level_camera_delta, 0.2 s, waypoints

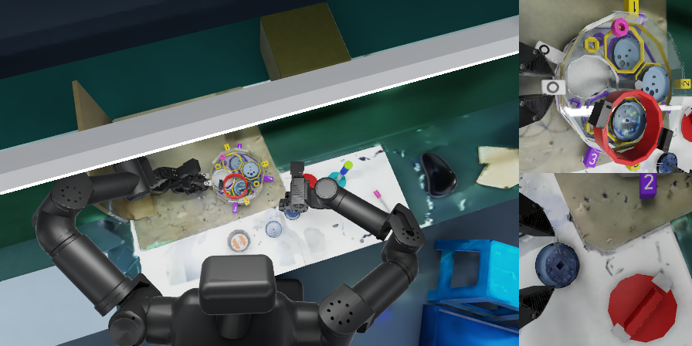R 138 1280 288, 0 100 0, 100 0 -5, 59. L -205 1253 378, 52 84 17, 32 -1 -95, 23. Camera 1329, 0 95 32, 100 -1 0

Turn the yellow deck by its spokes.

R501500501500501500501 L492500552501544500499
